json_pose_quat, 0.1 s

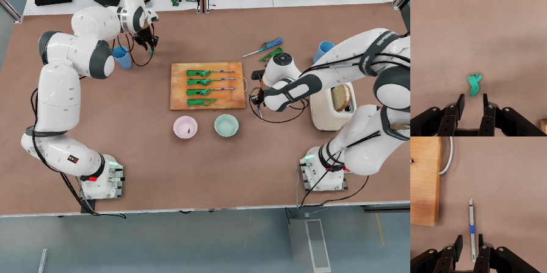R 294 -269 56, -2 -1 -100, 13 -99 1, 30. L 680 321 46, 0 0 -100, -19 -98 0, 34. Camera -230 25 1098, 33 0 -94, -4 -100 -1
{"right": {"position": [0.294, -0.269, 0.056], "rotation": [0.004, 0.998, 0.067, -0.008], "gripper": 0.030}, "left": {"position": [0.680, 0.321, 0.046], "rotation": [0.002, 0.995, -0.097, -0.002], "gripper": 0.034}}

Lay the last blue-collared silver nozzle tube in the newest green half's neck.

{"right": {"position": [0.288, -0.273, 0.045], "rotation": [0.003, 0.997, 0.074, -0.003]}, "left": {"rotation": [0.001, 0.995, -0.097, -0.002]}}
